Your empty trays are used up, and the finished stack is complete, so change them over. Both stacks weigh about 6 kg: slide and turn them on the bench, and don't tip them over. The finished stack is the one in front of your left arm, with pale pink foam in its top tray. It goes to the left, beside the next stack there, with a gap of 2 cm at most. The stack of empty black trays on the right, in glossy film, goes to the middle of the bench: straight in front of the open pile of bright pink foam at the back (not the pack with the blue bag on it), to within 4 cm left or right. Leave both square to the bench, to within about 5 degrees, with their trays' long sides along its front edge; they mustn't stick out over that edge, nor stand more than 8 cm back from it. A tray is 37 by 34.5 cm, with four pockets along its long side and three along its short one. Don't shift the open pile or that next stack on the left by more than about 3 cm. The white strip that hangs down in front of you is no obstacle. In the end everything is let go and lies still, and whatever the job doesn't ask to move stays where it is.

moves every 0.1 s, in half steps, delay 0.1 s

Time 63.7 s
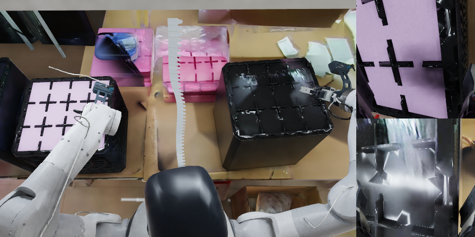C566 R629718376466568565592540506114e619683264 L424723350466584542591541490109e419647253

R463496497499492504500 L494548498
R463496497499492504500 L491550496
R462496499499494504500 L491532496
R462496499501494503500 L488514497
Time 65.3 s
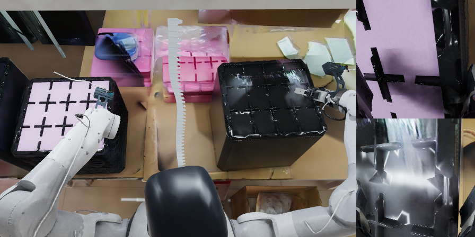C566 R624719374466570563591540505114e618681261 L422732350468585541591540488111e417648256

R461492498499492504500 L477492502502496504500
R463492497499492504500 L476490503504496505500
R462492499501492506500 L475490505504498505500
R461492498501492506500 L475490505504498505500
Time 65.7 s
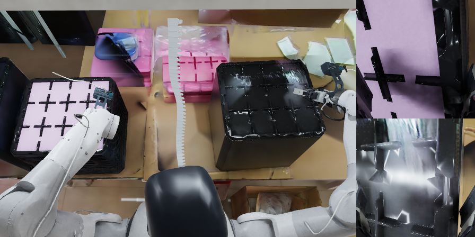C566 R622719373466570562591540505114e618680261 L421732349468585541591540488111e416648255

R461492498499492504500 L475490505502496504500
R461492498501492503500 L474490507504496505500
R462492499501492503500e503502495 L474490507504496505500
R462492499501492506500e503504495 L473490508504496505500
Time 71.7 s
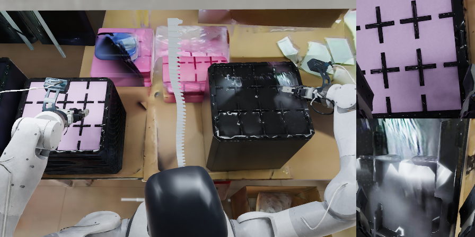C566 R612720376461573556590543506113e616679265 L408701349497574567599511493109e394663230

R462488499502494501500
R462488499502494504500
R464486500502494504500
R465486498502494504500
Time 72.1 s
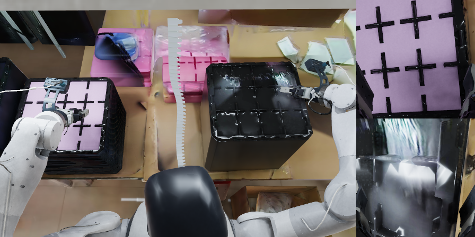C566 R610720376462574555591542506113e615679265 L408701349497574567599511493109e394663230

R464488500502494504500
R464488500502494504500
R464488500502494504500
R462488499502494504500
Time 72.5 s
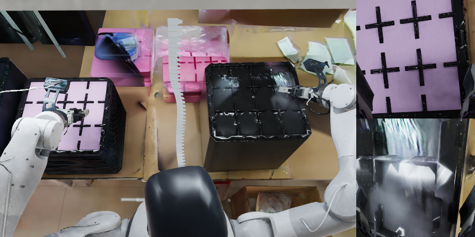C566 R609720376462574555591542506113e615678265 L408701349497574567599511493109e394663230

R462486499502494504500
R462488499502492504500
R462488499502494504500
R462488499504494505500
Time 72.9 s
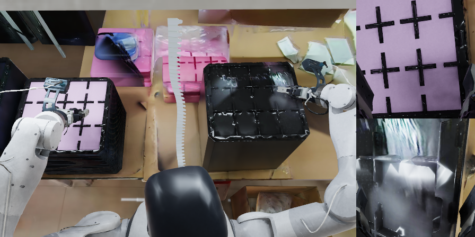C566 R607720376462574556590542505113e615678264 L408701349497574567599511493109e394663230

R461488498502492504500
R463488497502492504500
R463488497502494504500
R465488498502494504500
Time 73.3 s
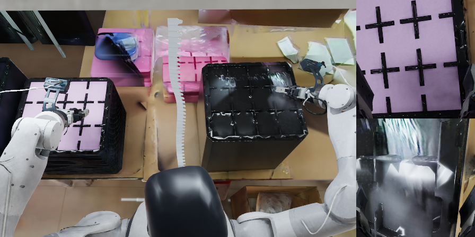C566 R606720376462574556590542506113e615677264 L408701349497574567599511493109e394663230

R468488498502494504500
R471488500502494504500
R472488498502494504500
R472488498502494504500
R472488498502494504500
R472488498502494504500
R472488498502494504500
R472488498502494504500
R472488498502494504500
R472488498502494504500
R474488499502494504500
R474488499502494504500
R471488500502494504500
R469488499502494504500
R469488499502494504500
R467488499502494504500
R465488498502494504500
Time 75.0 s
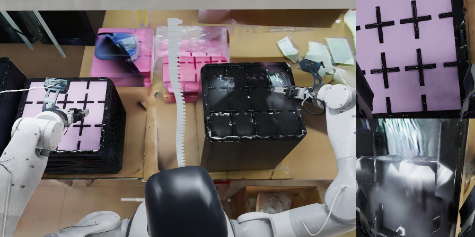C566 R605720376462574556590542505113e614677263 L408701349497574567599511493109e394663230

R465488498502492504500
R465488498502492504500
R462488499502494504500
R461488498502494504500
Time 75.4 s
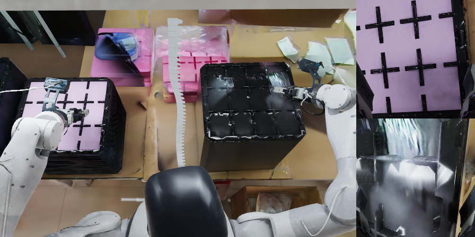C566 R604720375462574556590542505113e614677263 L408701349497574567599511493109e394663230

R461488498502492504500
R463488497502492504500
R461488498502494504500
R458488498502494504500
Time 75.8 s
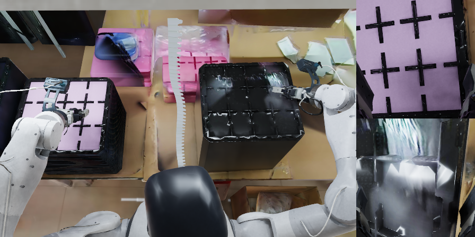C566 R602720375462574556591542505113e614676263 L408701349497574567599511493109e394663230

R459488497502492504500
R461488498502492504500
R461488498502492504500
R459488497502494504500
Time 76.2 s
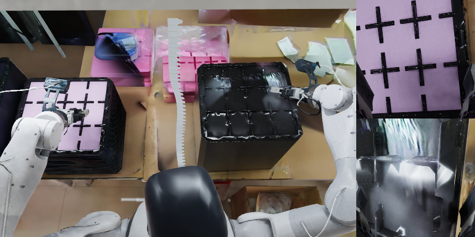C566 R601720375462574556591542506113e614676263 L408701349497574567599511493109e394663230

R459488497502494504500
R457488495502492504500
R461490498502492504500
R459488497502492504500
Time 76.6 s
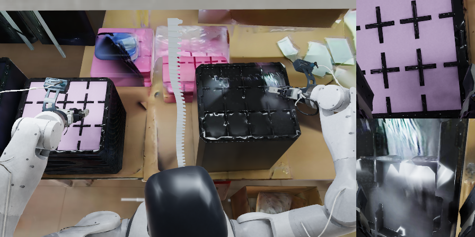C566 R599720375463574556591542506113e613675262 L408701349497574567599511493109e394663230

R459488497501494506500
R459490497501494506500
R456488497502492504500
R456488497502492504500
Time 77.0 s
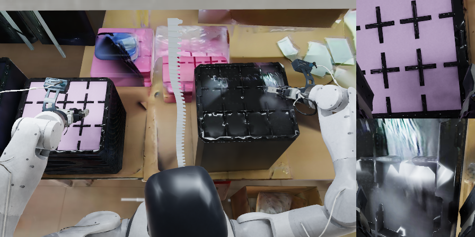C566 R598720375463574556591542505114e613675262 L408701349497574567599511493109e394663230

R457490495502492504500
R457488495501492506500
R457490495501492506500
R457490495502492504500
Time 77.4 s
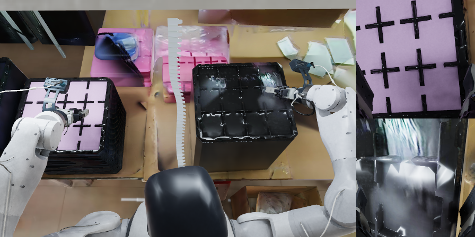C566 R596720375463574556591542505114e613675262 L408701349497574567599511493109e394663230

R457490495502492504500
R457490495501492506500
R459490497501494506500
R457490495502494504500
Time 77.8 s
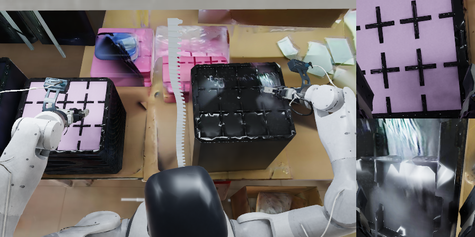C566 R595720375463574557591542505114e612674261 L408701349497574567599511493109e394663230

R456490494502492504500
R457490493499492504500e503504499
R458490494499492504500e504504501
R459490497502492504500
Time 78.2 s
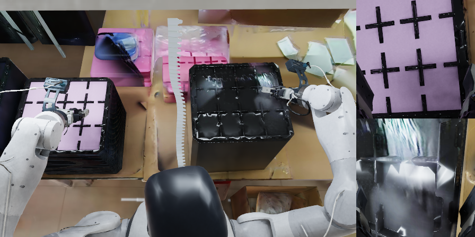C566 R593720375463574556591542505114e612674261 L408701349497574567599511493109e394663230

R459490497502492504500
R460490495502492504500
R458490494502492504500
R458490494501492506500
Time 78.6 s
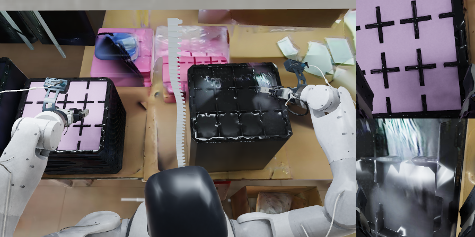C566 R591720375463574556591542505114e613675261 L408701349497574567599511493109e394663230

R458490494501492506500
R458490494501494506500
R456490494502494504500
R454490493501492503500
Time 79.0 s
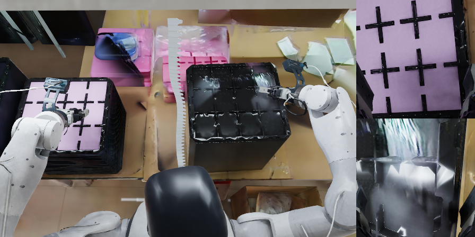C566 R590719375463573557591542505114e612674261 L408701349497574567599511493109e394663230

R457490493499490504500
R458490494501492506500
R460490495501492506500
R461490493502492504500
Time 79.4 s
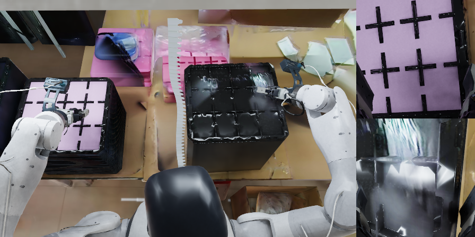C566 R588719375463574556591542505114e612674261 L408701349497574567599511493109e394663230

R463490494502492504500
R466490494502492504500
R468490493501494506500
R468490493501494506500
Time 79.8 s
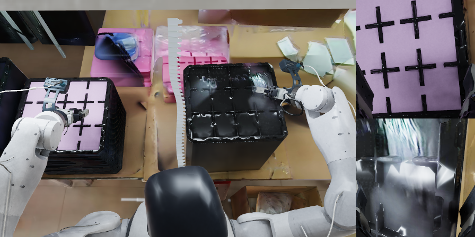C566 R587719375463574557591542505114e612674261 L408701349497574567599511493109e394663230

R470490494499492504500
R470490494501492503500
R470490494502494504500
R470490494502494504500
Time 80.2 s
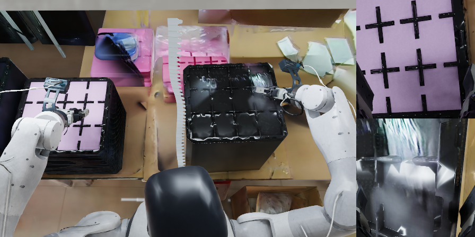C566 R587719375463574556591542505114e612674261 L408701349497574567599511493109e394663230

R472490495502494504500
R472492495501494506500
R472492495501494506500
R472490495502494504500
R472490495502494504500
R472492495501492506500
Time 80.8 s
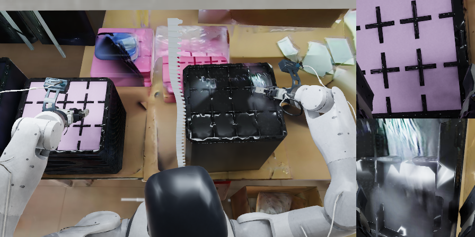C566 R587719375463573557591542505114e612674261 L408701349497574567599511493109e394663230

R473492494499492504500
R474490495501494503500
R473490497502494504500
R473492497502494504500
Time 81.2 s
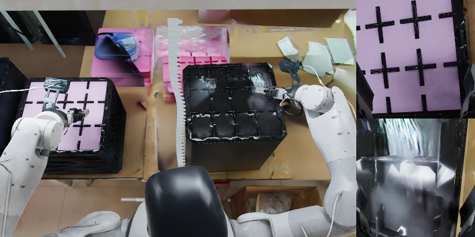C566 R587719375462574556591542506113e612674261 L408701349497574567599511493109e394663230

R474492495502494504500
R472490495502494504500
R470490494502494504500
R470492494501494506500
R468492493499494504500
R467492495499494504500
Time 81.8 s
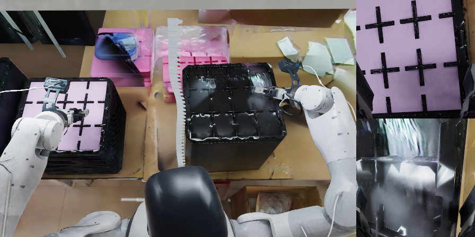C566 R586719375462573557591542505113e612673261 L408701349497574567599511493109e394663230

R466492494501492503500
R464490493502492504500
R461490493502492504500
R460492492501492506500
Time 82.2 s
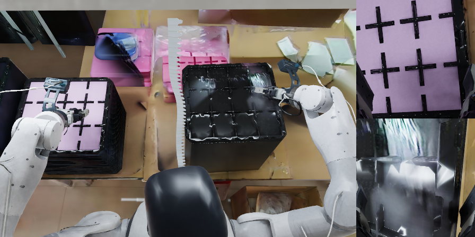C566 R586719375463574557591542505113e611673261 L408701349497574567599511493109e394663230

R460492492501492506500
R458490491499492504500
R455492492499492504500
R455492492501492506500
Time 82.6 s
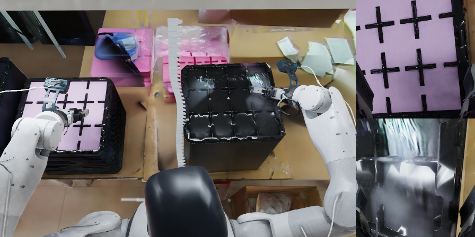C566 R585719375463574556591542505114e611673261 L408701349497574567599511493109e394663230

R457490493502492504500
R458490491501492506500
R456492490499492504500
R456492490499492504500
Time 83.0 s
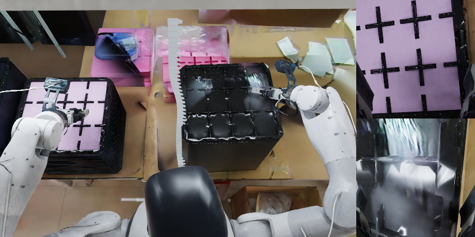C566 R583719375463574557591542505114e611673261 L408701349497574567599511493109e394663230

R455492492502492504500
R455490492501492506500
R456492490499492504500
R458492491499492504500
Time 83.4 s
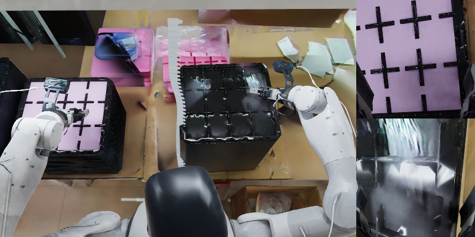C566 R581719375463573557591542505114e610672260 L408701349497574567599511493109e394663230

R458492491502492504500
R458490491501492506500
R456492490499492504500
R458492491499492504500
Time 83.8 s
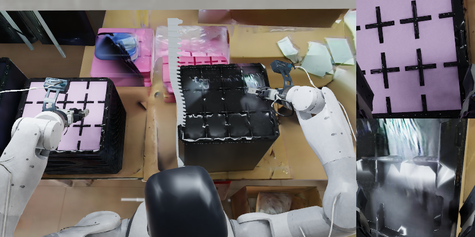C566 R579719374463573557591542505114e610672260 L408701349497574567599511493109e394663230

R458492491502492504500e503502499
R458492491502492504500
R456492490501490506500
R456492490499492504500
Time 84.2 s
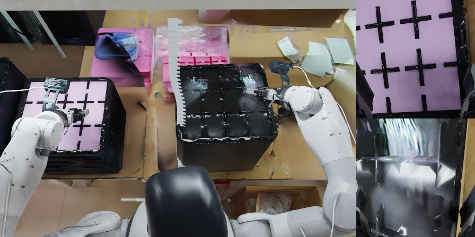C566 R578719374463573557591542506114e610672260 L408701349497574567599511493109e394663230

R456492490499492504500
R456492490501492506500
R456492490501492506500
R457492488499492504500
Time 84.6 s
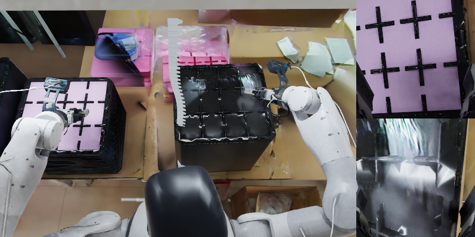C566 R576719374463573557591542506114e610672260 L408701349497574567599511493109e394663230

R457492488499492504500
R456492490499492504500
R456492490501492506500
R456492490501492506500
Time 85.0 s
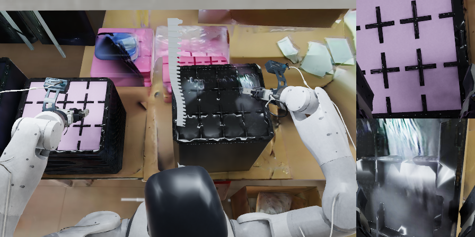C566 R574719374463574556591542505114e609671260 L408701349497574567599511493109e394663230

R457492488501492506500
R457492488499492504500
R457492488499492504500
R456492490501492503500
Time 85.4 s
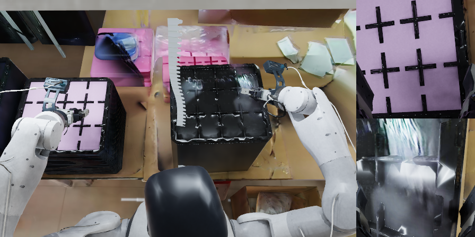C566 R573719374463574556591542505114e609671260 L408701349497574567599511493109e394663230

R456492490502492504500
R456492490501492506500
R457492488499492504500
R457492488499492504500
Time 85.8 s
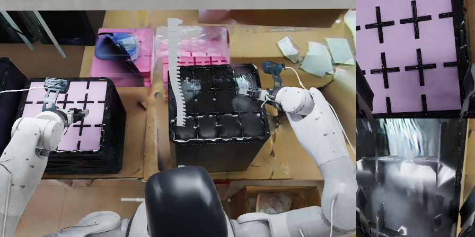C566 R571719374463573557591542505114e609671260 L408701349497574567599511493109e394663230

R457492488499492504500e503502502
R457492488501492506500
R457492488501492506500
R462492489501492503500
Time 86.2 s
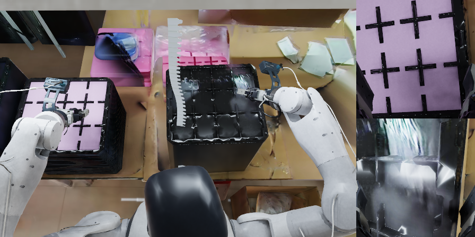C566 R569719373463573557591542505114e609671261 L408701349497574567599511493109e394663230

R466492489501492503500
R468492490499492504500
R468492490499492504500
R468492490501492506500
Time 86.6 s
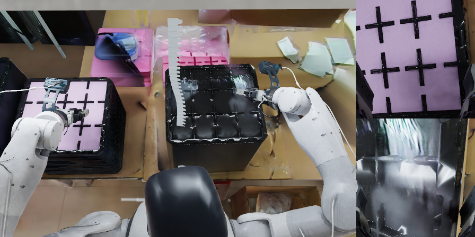C566 R568719373463574556591542505114e609671261 L408701349497574567599511493109e394663230

R468492490501492506500
R468492490501492506500
R468492490501492503500
R468492490501492503500
R468492490501492506500
R470492492501492506500
R470492492501492506500
R470492492501492503500
R470492492501492503500
R468492490501492506500
R468492490501492506500
R465492491501492506500
R463492490502492504500
R462492489501492503500
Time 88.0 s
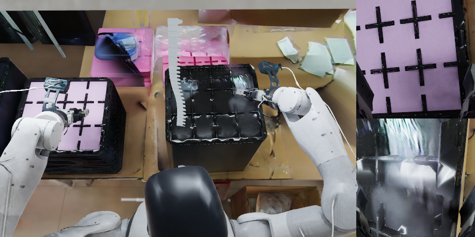C566 R568719373462573557591542506114e609671261 L408701349497574567599511493109e394663230

R462492489499492504500
R462492489499492504500
R461492490501492506500
R461492490501492506500
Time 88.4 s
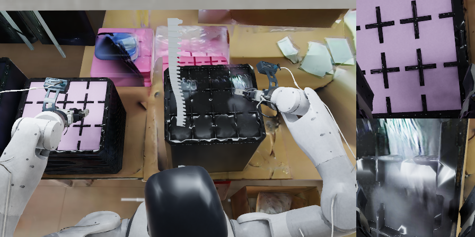C566 R567719373462573556591542506114e608670261 L408701349497574567599511493109e394663230

R459492489499492504500
R459492489499492504500
R459492489499492504500
R459492489499492504500
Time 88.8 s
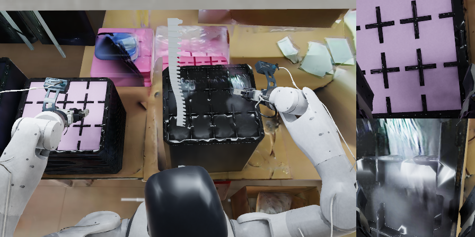C566 R566719373462573556591542506114e608670261 L408701349497574567599511493109e394663230

R459492489502492504500
R459492489502492504500
R457492488499492504500
R458492487499492504500
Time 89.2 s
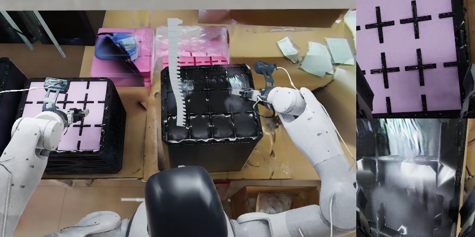C566 R564719373462573557591542506114e608670261 L408701349497574567599511493109e394663230

R457492488499492504500
R459492489499492504500
R459492489499492504500
R459492489501492506500
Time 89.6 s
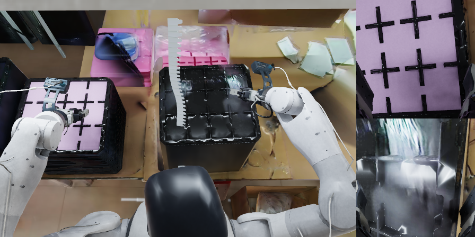C566 R562719373462574556591542506114e607669262 L408701349497574567599511493109e394663230

R460492488502492504500
R460492488501492503500
R458492487499492504500
R457492488499492504500
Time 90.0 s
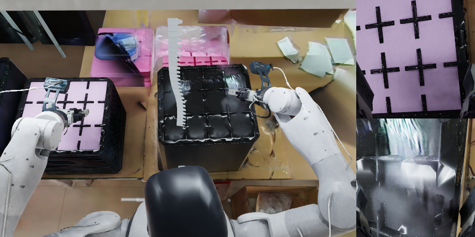C566 R560719373462573556591542506114e606669262 L408701349497574567599511493109e394663230

R459492489499492504500
R459492489501492506500e502504504
R460492488501492506500e503504502
R460492488501492503500
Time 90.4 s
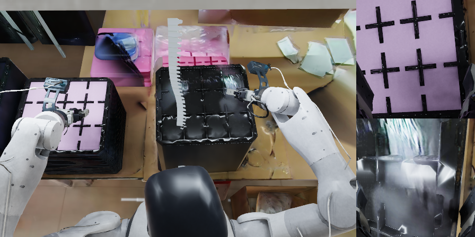C566 R559719373462573556590542506114e606669262 L408701349497574567599511493109e394663230

R460492488501492503500
R462492489499492504500
R466492489499492504500
R469492489499492504500
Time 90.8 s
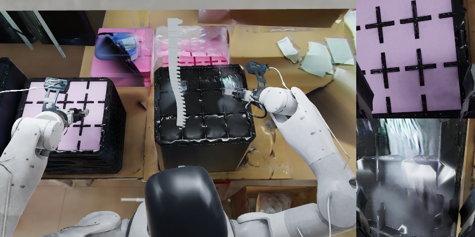C566 R557719373462574556591542506114e606669263 L408701349497574567599511493109e394663230

R469492489501492506500
R469492489501492506500
R469492489502492504500
R469492489501492503500
R472494488499492504500
R472492488499492504500
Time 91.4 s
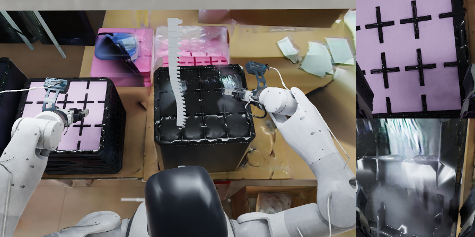C566 R557719373462573556590542507114e606669263 L408701349497574567599511493109e394663230

R472492488499492504500
R472492488499492504500
R472492488499492504500
R472492488501492503500
R482494491501494503514
R494498491501496503513
R504494493500498500509
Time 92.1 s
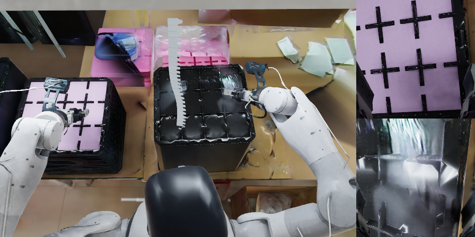C566 R556718372460573556590543508121e606669263 L408701349497574567599511493109e394663230

R520494499501502498500
R522476503
R519462501500502500500
R519444501502504497500
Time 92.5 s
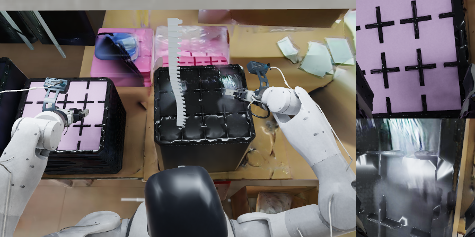C566 R559715372461574555590542508126e606669261 L408701349497574567599511493109e394663230

R517434497503504495500
R524430490511504488500e500494476
R534434482515504481500e505496465
R536434471517504478500
